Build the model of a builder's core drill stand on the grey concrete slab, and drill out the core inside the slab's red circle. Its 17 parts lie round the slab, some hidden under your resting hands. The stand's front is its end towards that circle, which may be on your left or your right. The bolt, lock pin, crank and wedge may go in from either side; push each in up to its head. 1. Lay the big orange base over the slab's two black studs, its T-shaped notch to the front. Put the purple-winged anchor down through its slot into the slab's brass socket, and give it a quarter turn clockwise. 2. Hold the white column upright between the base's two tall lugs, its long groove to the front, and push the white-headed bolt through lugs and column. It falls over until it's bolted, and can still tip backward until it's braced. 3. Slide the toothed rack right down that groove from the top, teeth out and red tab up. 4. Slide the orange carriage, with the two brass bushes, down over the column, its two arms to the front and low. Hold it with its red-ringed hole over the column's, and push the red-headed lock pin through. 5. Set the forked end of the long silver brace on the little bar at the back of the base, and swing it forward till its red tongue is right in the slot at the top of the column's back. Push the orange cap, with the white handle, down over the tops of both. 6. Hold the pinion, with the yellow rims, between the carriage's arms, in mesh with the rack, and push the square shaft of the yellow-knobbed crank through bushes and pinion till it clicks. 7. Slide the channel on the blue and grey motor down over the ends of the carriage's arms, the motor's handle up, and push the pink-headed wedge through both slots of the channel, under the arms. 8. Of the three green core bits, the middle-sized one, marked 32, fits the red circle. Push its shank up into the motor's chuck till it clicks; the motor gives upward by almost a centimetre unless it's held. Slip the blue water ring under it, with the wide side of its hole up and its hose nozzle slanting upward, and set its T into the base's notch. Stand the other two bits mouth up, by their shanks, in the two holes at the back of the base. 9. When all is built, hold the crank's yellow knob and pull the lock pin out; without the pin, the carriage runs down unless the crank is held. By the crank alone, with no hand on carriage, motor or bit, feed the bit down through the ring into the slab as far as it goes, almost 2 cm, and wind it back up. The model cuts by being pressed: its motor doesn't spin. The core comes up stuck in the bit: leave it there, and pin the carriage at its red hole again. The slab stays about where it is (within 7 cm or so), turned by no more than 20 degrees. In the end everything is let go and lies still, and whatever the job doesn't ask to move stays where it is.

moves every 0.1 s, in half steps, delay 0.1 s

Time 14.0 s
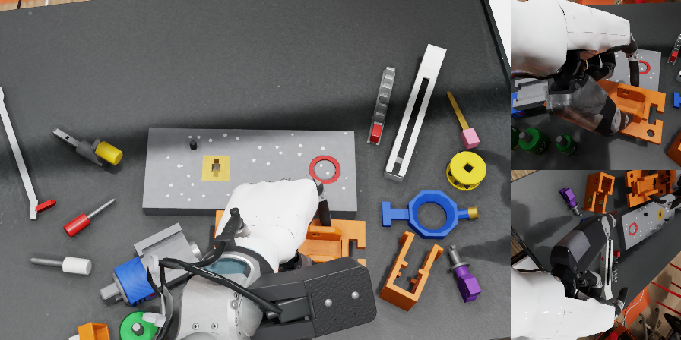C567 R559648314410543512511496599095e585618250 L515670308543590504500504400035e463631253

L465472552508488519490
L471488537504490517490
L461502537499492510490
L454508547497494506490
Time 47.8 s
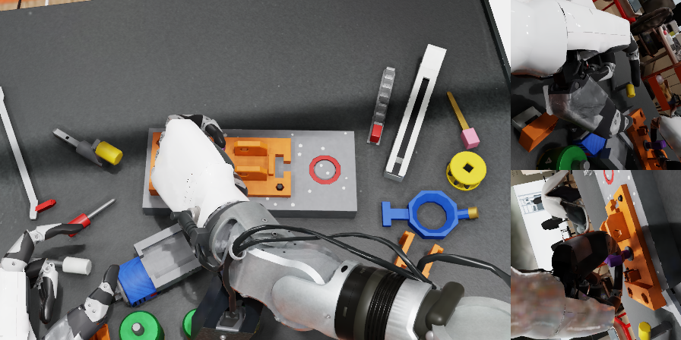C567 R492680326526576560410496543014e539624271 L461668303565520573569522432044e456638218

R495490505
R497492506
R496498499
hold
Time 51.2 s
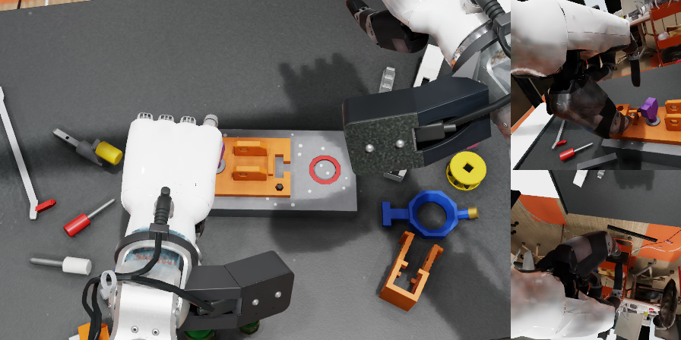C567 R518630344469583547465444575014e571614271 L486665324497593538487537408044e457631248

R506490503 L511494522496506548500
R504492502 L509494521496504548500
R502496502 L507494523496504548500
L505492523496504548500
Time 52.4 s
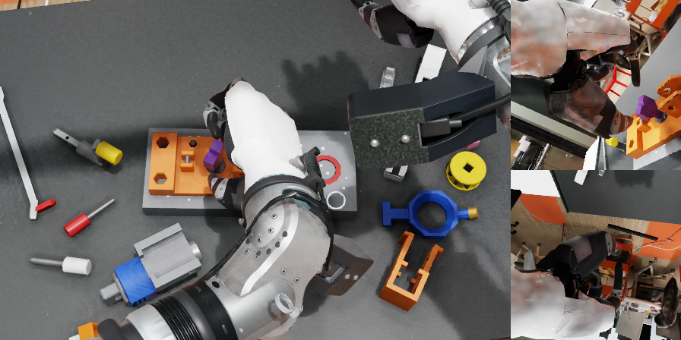C567 R519629345468582547466443575014e571614271 L490667330442577527462503408044e475623264

L496486516506502513500
L498482516507502505500
L502480514508502503500
L502480514508502503500
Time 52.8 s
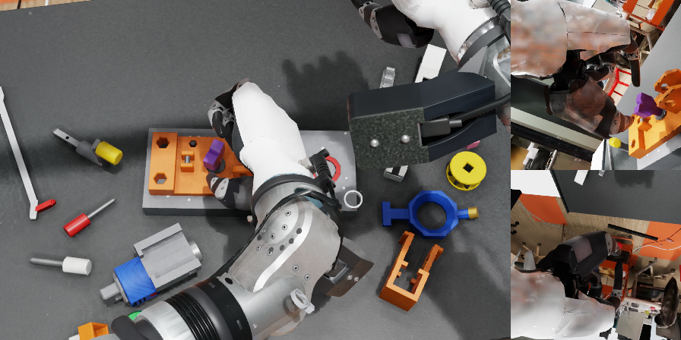C567 R519629345468582547466443575014e571614271 L490668330439575527461501408044e477623264

L502480514508502503500
L500484512506502503500
L501490506
L501494504
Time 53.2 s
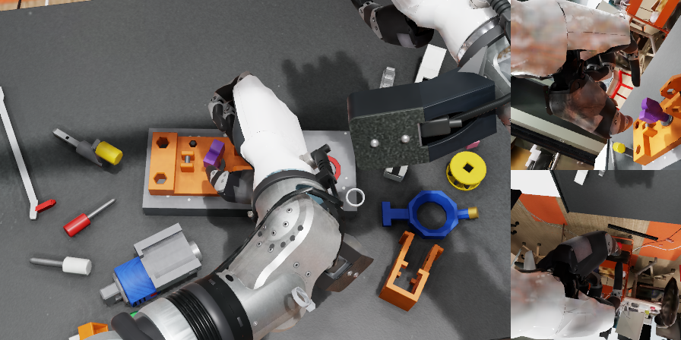C567 R519629345468582547466443575014e571614271 L490666332439574529461503408044e477623265

hold
hold
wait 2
L498506500
L496512501
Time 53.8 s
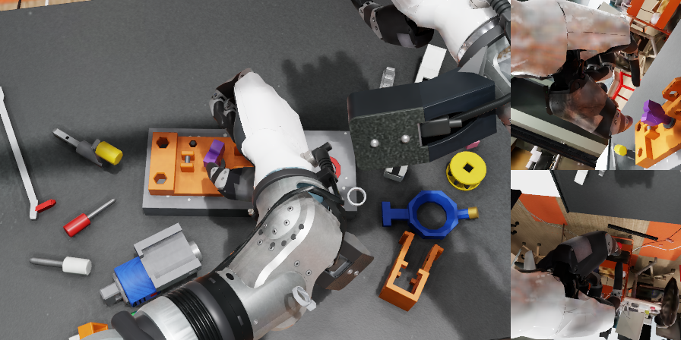C567 R519629345468582547466443575014e571614271 L490665332438573530460504408044e477623265

L496518501
L494522499
L494524497
L494524497
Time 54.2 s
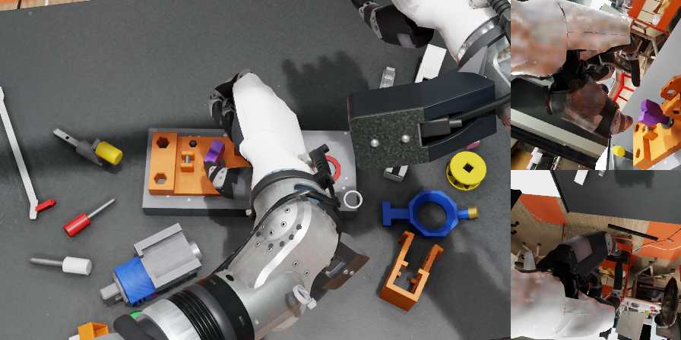C567 R519629345468582547466443575014e571614271 L489667333438572530460504409044e478623264

L494524497
L494524497
L494524497
L494524497
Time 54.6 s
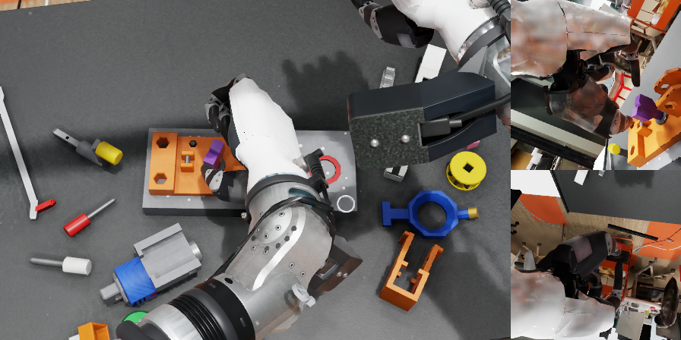C567 R519629345468582547466443575014e571614271 L489670333438572531459504409044e479624263

L492522497
L492522497
L494518497
L499514496
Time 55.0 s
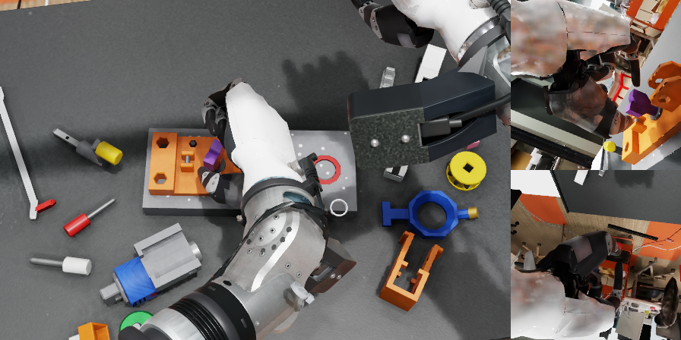C567 R519629345468582547466443575014e571614271 L488673334438572531459504409044e480625263

L499510496
L501508494
L501508494
L501508494
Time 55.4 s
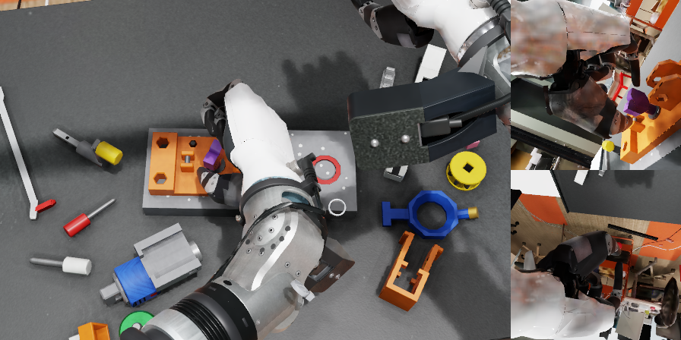C567 R519629345468582547466443575014e571614271 L487673334438572530459504409044e480625263

L501506496
L498504498498498500460
L500502498500498500460
L500500500500498500479
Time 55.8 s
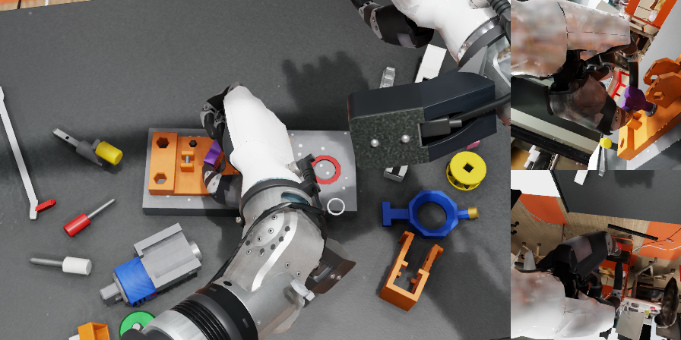C567 R519629345468582547466443575014e571614271 L487674333438573529461503408027e480625263

L500500500500500500479
L500500500500500500479
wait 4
L498502498500514500490
L499504496498528500490
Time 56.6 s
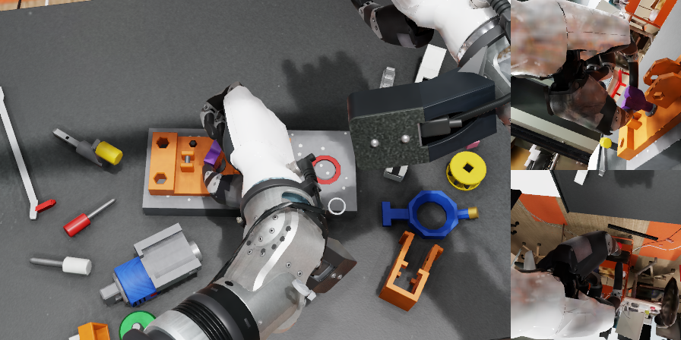C567 R519629345468582547466443575014e571614271 L487674333439573530460504409027e478625262

L504504497498540502490
L504504497499542504490
L504504497500540502490
L503502494498540502490
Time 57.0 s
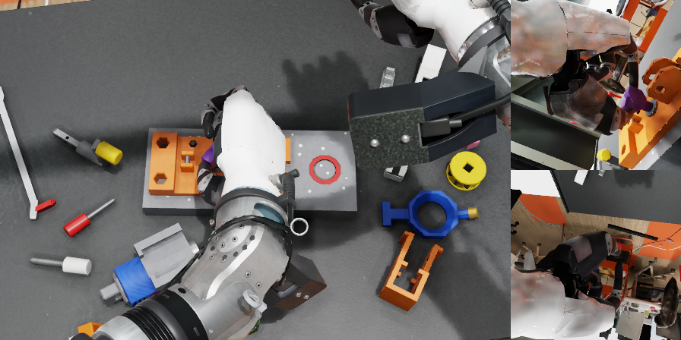C567 R519629345468582547466443575014e571614271 L488674334447573544439504421027e469625261

L502502496498540502490
L502502496498542502490
L502502498500540500490
L501502496498540500490
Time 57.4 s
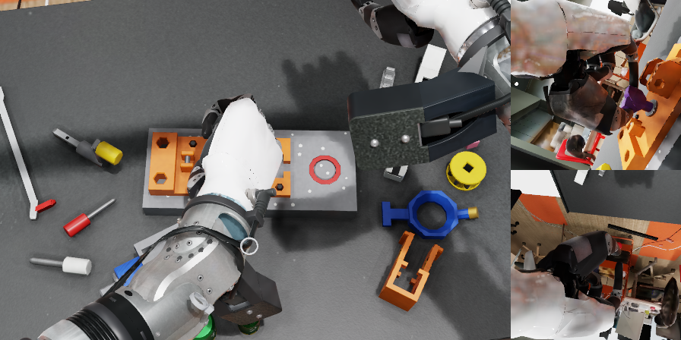C567 R519629345468582547466443575014e571614271 L489674334459573555422503438027e461622260

L500502498498540500490
L501502496498540500490
L500502498498540500490
L500502498498540500490
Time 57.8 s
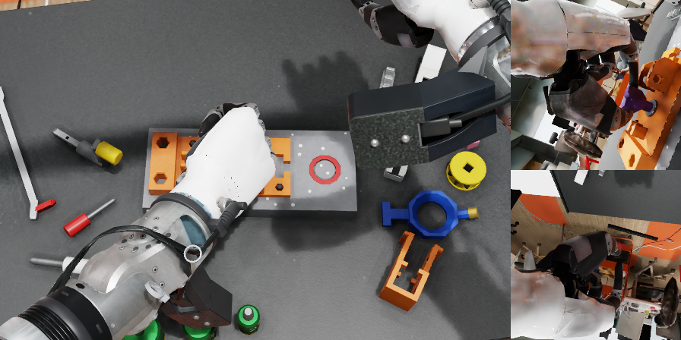C567 R519629345468582547466443575014e571614271 L490674334476573564408503461027e456618260

L500502500498540502490
L498502500498540500490
L498502498498540500490
L498502498498540500490
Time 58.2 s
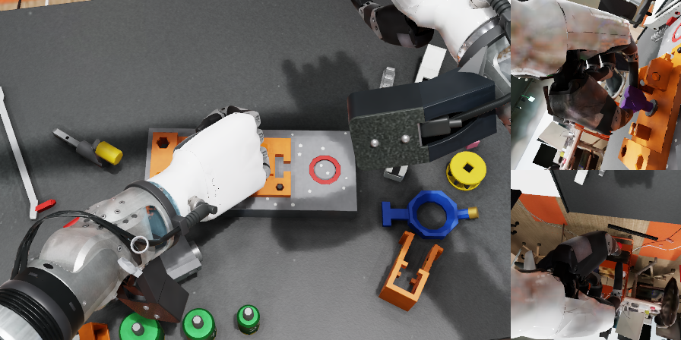C567 R519629345468582547466443575014e571614271 L491674334490573568402503482027e455616262

L498502498498540500490
L496504498498538500490
L494502497498524500490
L492502499498510502490
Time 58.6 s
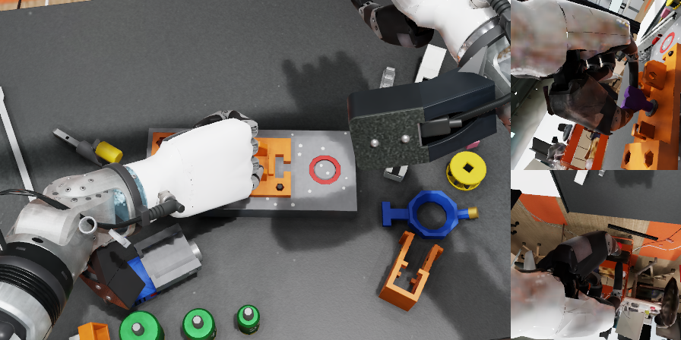C567 R519629345468582547466443575014e571614271 L492674334505573568400503504027e458614264

L498502498
L496502499
hold
hold
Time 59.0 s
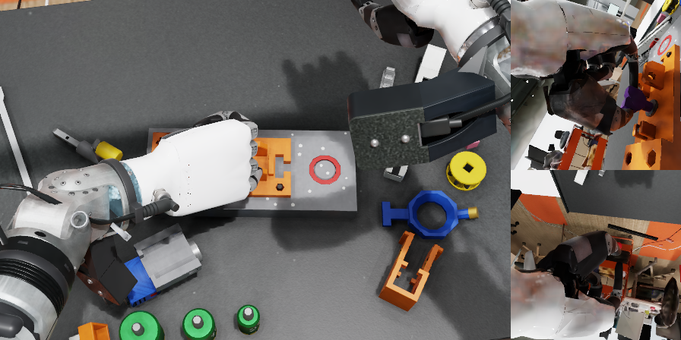C567 R519629345468582547466443575014e571614271 L492674334506573568400503505027e459614265

hold
hold
L500500500500500500521
L502498502500500500521
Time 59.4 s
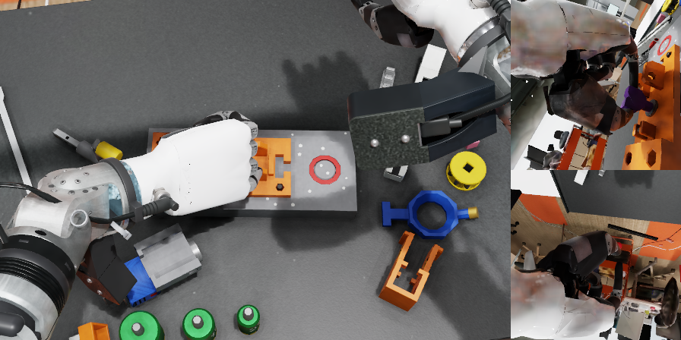C567 R519629345468582547466443575014e571614271 L492674334506573568400503505027e460614265

L502498502502500500516
L501494506502500498505
L501494506
L499494506
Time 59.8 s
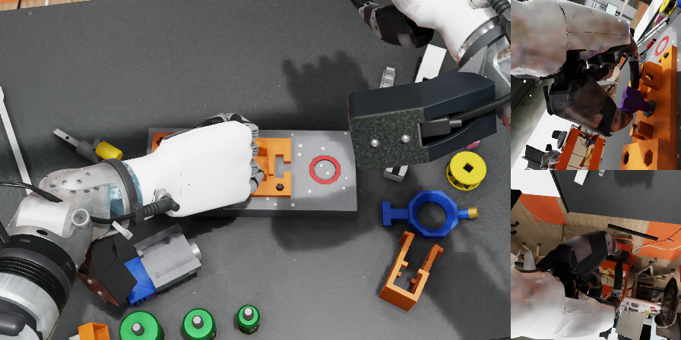C567 R519629345468582547466443575014e571614271 L493674333506574567400503506035e460614265

L499494506
L499494506
L497494506
L499494506
L499494504
L499496504
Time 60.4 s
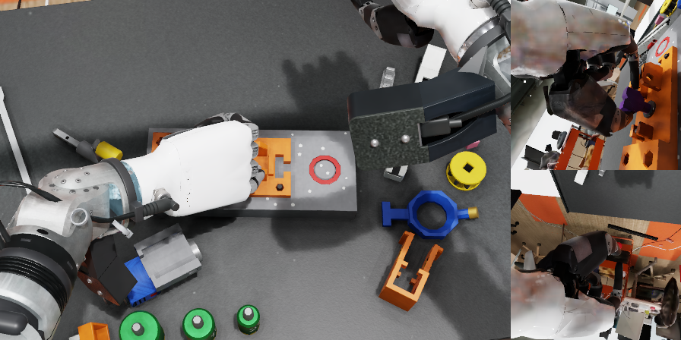C567 R519629345468582547466443575014e571614271 L492674334506574567400503506035e460614265

L499496504
hold
hold
hold
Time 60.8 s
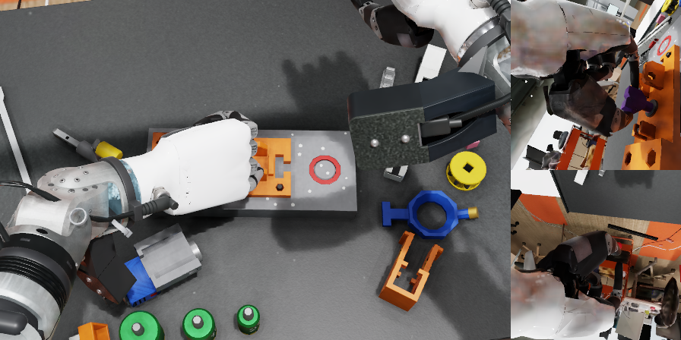C567 R519629345468582547466443575014e571614270 L492674334506573568400503506035e460614265

hold
R511526489501494490500 L501492496
R523552479503488478500 L499486492502500500500
R521554476503488478500 L503486492
R517552474503484474500 L509478489
